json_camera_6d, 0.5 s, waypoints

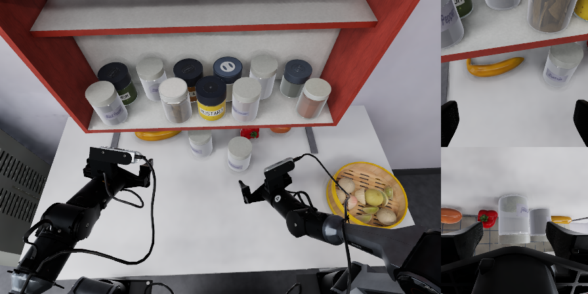R 111 94 766, -37 -34 87, -90 37 -23, 98. L -227 35 625, 15 -42 90, 98 15 -10, 98. Camera 803, -1 -51 -86
{"right": {"position": [0.111, 0.094, 0.766], "rotation": [0.239, 0.864, 0.443, -0.900, 0.368, -0.234], "gripper": 0.098}, "left": {"position": [-0.227, 0.035, 0.625], "rotation": [0.092, -0.896, -0.435, 0.984, 0.149, -0.100], "gripper": 0.098}}

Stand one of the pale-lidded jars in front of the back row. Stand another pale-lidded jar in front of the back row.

{"right": {"position": [0.102, 0.086, 0.785], "rotation": [0.242, 0.857, 0.455, -0.908, 0.366, -0.206], "gripper": 0.100}, "left": {"position": [-0.227, 0.035, 0.625], "rotation": [0.090, -0.896, -0.434, 0.984, 0.148, -0.103], "gripper": 0.100}}
